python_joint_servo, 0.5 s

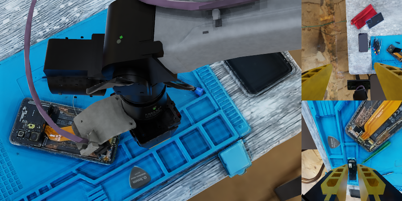R joints 57 125 99 -68 -6 -32, 207 -52 46, -12 1 -99, 99 -3 -12, 19. L joints 13 78 98 -84 6 12, 275 443 307, 46 -1 -89, -2 -100 0, 94. Camera 56 30 667, 28 -16 -95, -50 -87 0
right.servo_j([0.995, 2.176, 1.732, -1.181, -0.106, -0.556])
right.gripper.move(0.019)
left.servo_j([0.226, 1.355, 1.718, -1.466, 0.113, 0.213])
left.gripper.move(0.094)

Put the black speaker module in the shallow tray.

right.servo_j([0.998, 2.202, 1.679, -1.133, -0.121, -0.575])
right.gripper.move(0.014)
